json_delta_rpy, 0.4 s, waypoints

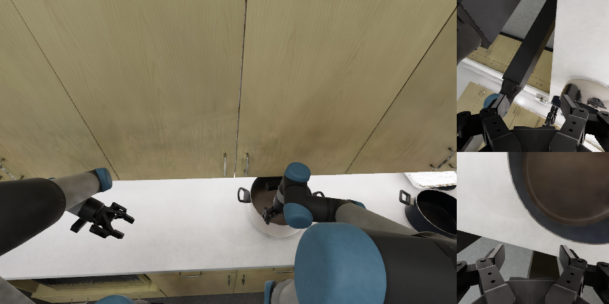R 334 -197 222, -8 8 -99, 25 -96 -10, 69. L 284 366 282, -31 -84 -44, 89 -10 -43, 70. Camera -61 19 1074, 67 -3 -75, -2 -100 2

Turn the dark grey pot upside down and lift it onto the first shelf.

{"right": {"position": {"x": 9.4, "y": 17.4, "z": -29.7}, "rotation": {"roll": 0.9, "pitch": -4.2, "yaw": 11.8}, "grip": 0.76}, "left": {"position": {"x": 14.5, "y": 11.7, "z": -47.0}, "rotation": {"roll": 0.3, "pitch": 24.5, "yaw": 17.4}, "grip": 0.80}}
